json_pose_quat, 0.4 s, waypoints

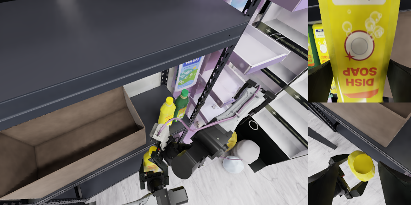R 45 -89 228, 64 59 -50, 62 -77 -12, 64. L 45 -76 72, 79 -19 -58, 29 95 8, 79. Camera -86 -22 800, 48 -26 -84, -47 -88 0
{"right": {"position": [0.045, -0.089, 0.228], "rotation": [0.214, -0.825, -0.261, -0.454], "gripper": 0.064}, "left": {"position": [0.045, -0.076, 0.072], "rotation": [0.458, 0.149, 0.876, -0.030], "gripper": 0.079}}

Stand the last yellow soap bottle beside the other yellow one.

{"right": {"position": [0.053, -0.089, 0.212], "rotation": [0.205, -0.825, -0.270, -0.452]}, "left": {"position": [0.054, -0.079, 0.100], "rotation": [0.491, 0.133, 0.860, -0.044], "gripper": 0.038}}
